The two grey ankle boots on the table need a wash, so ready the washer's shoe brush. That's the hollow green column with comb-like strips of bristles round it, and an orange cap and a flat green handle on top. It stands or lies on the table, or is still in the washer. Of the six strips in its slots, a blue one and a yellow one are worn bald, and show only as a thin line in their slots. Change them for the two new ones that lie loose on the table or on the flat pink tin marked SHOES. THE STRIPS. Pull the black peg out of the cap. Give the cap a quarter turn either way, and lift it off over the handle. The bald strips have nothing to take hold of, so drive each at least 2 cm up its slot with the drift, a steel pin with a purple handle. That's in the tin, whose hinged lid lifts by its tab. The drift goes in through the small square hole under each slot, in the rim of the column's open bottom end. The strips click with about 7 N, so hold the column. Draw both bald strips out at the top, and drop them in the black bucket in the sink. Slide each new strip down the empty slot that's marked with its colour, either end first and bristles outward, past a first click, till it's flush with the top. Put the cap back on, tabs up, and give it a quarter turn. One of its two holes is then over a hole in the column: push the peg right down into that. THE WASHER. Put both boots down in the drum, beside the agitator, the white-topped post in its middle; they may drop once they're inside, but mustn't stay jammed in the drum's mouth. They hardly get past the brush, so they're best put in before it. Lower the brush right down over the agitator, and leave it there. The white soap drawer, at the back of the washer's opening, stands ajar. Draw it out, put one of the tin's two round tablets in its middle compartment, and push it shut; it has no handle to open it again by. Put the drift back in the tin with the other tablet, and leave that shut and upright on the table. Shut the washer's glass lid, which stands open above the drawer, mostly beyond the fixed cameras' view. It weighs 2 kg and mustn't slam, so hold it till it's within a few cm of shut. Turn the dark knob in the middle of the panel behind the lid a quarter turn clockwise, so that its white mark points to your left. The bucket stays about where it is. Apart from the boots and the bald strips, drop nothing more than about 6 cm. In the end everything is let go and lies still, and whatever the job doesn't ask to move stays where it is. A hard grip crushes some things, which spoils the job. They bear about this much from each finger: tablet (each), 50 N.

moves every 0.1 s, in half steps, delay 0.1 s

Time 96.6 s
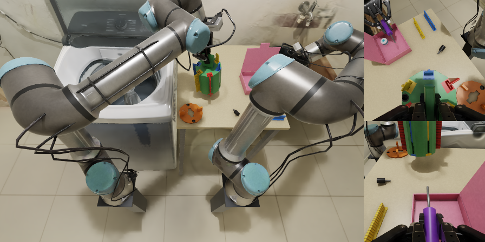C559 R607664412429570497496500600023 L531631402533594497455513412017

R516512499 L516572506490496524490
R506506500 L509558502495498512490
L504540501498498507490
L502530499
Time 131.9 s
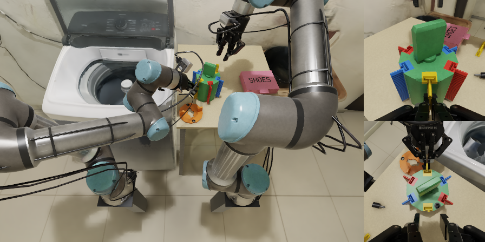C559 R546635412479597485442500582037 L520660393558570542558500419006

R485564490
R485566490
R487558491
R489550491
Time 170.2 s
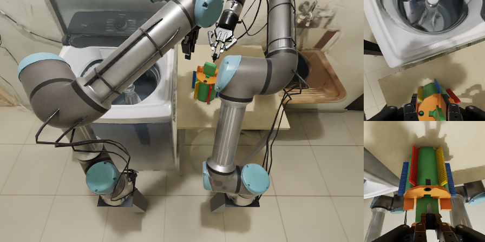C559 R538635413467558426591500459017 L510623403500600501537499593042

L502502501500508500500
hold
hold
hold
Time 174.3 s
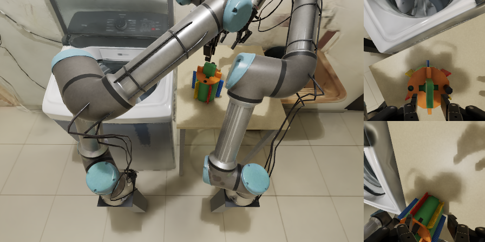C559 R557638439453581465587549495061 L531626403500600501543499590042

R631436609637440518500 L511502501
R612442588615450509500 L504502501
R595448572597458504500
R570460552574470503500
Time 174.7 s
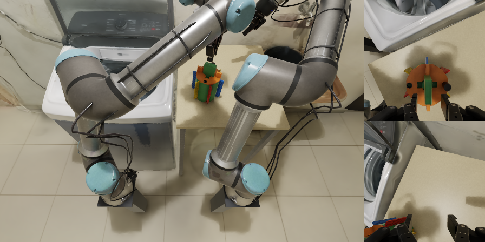C559 R572631453448585502577546545061 L533626403500600501543499590042

R551470537552478501500
R532480524534486500500
R519488513519492501500
R511494507511496501500
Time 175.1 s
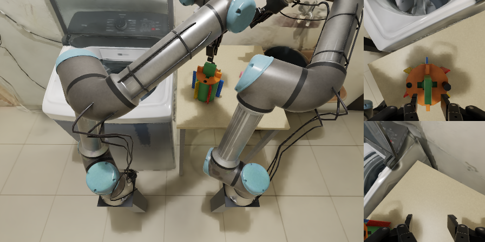C559 R579627458446582518571533562061 L533626403500600501542499591042

R505498503
R501498502
hold
hold
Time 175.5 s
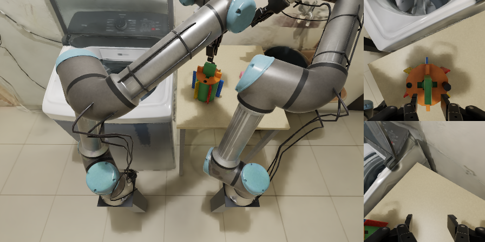C559 R580626459446582520570531564061 L533626403500600501542499591042

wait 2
L500510500
L501524502
L501542502
L501558502498498501500
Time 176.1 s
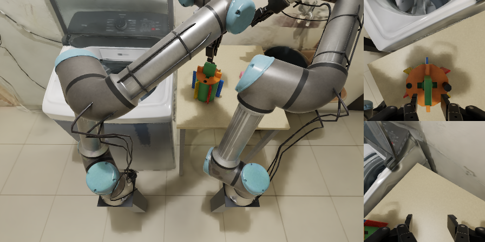C559 R580626459446581520570531564061 L533627403500600501542499591042

L501564502
L500566500
L500564500
L500562500
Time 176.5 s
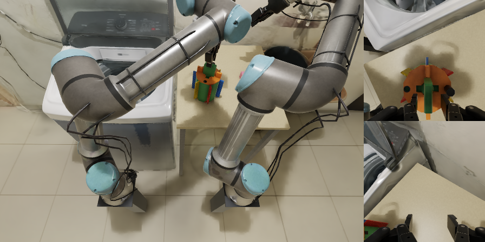C559 R580626459446581520570531564061 L533634403500600500542500591042

L500554500
L502548499
L502534499
L501524498
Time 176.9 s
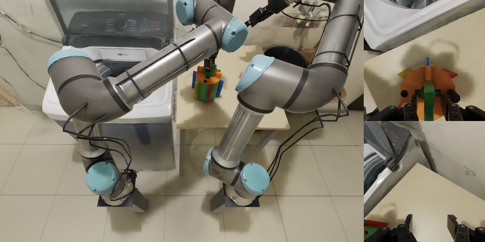C559 R580626459446581520570531564061 L533641403500600500542500591042

L501514498500500500460
L501508498500500500460
L502504499500500500460
L502502499
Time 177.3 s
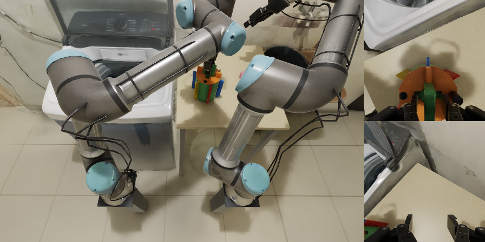C559 R580626459446581520570531564061 L533643403500600500542500591036

L502500499500500500468
L500500500500500500483
L500500500500500500483
L500482500500500500483
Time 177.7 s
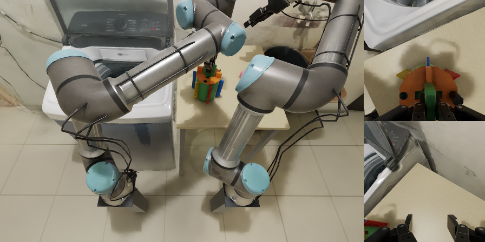C559 R580626459446581520570531564061 L533643403500600500542500591017

L500464500
L485424506500496500490
L470392513
L437364527500490500490
L410346539500486500490
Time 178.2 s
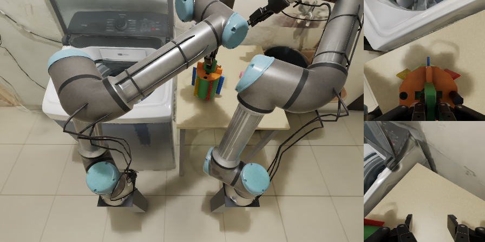C559 R580626459446581520570531564061 L532636404500600500541500591017

L371366557500482500490
L341392570500480500490
L317430580500478500490
L304458585500476500490
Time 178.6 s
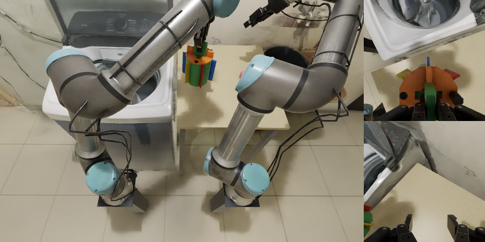C559 R580626459446581520570531564061 L518620410500600500535500594017

L294474586500476500490
L290486588502476499490
L286494589500476500490
L287496591500476500490
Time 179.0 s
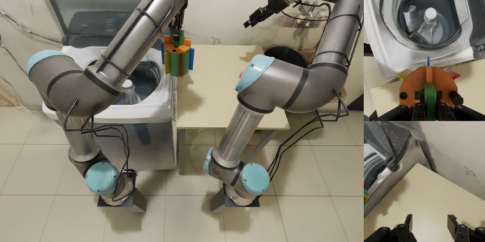C559 R580626459446581520570531564061 L495616421500600500525500597017

L287504591500476500490
L289512590500476500490
L302548584500478500490
L315582580500478500490
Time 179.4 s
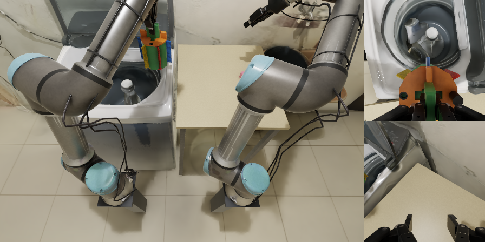C559 R580626459446581520570531564061 L469617432500600500515500599017

L346622565500482500490
L374650552500484500490
L405648537502488499490
L427640528502490499490
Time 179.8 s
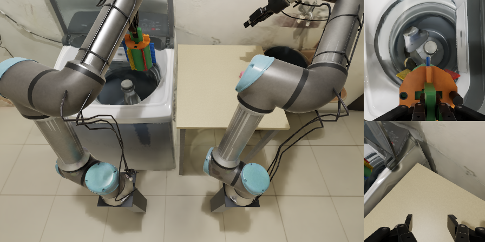C559 R580626459446581520570531564061 L450630440500600500507500600017

L447612520502492499490
L462586513
L475554507
L485532505
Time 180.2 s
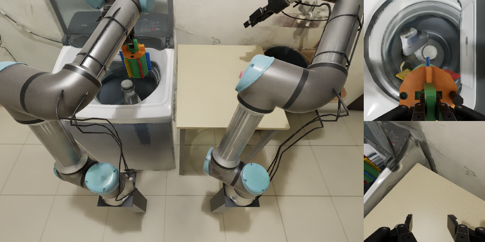C559 R580626459446581520570531564061 L443644443500600500503500600017

L490514503
L494506502
L496500501
hold
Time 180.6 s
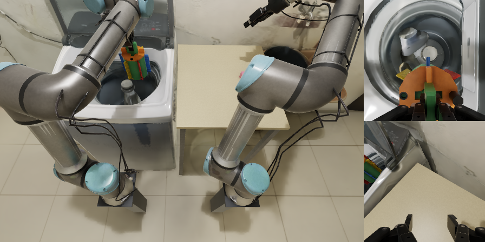C559 R580626459446581520570531564061 L442647444500600500503500600017

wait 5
L488510502
L476520503
L448540509
L426560512
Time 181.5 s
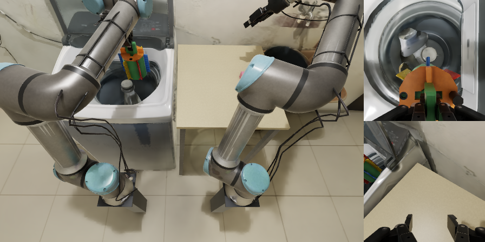C559 R580626459446581520570531564061 L440648444500600501503499600017

L405574516
L393584519
L395588519
L401590519
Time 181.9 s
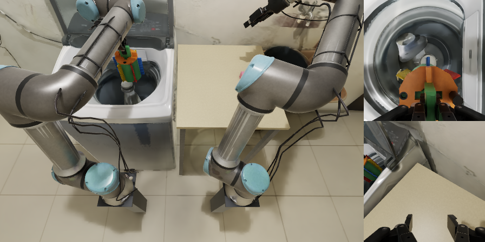C559 R580626459446581520570531564061 L430655446500600501503499600017

L425586516
L448580514
L470572511
L484566511
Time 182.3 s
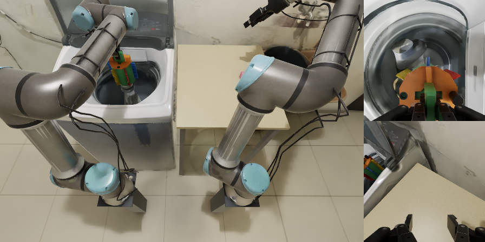C559 R580626459446581520570531564061 L420665448500600501503499600017

L492558509
L497554505
L499550502
L500548500
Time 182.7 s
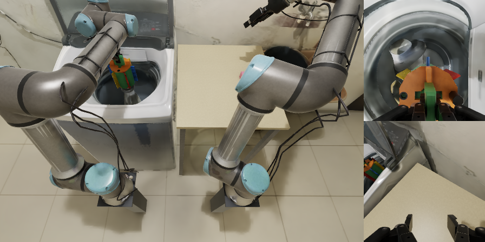C559 R580626459446581520570531564061 L419672449500600501503499600017

L500558500
L500570500
L500590500
L500604500
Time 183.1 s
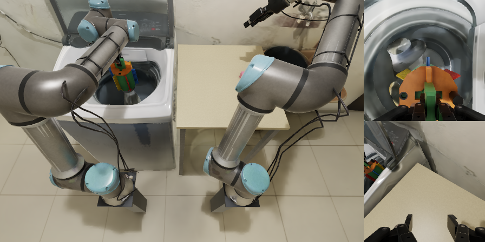C559 R580626459446581520570531564061 L419678449500600501503499600017

L500616500
L500622500
L499616498
L501606498
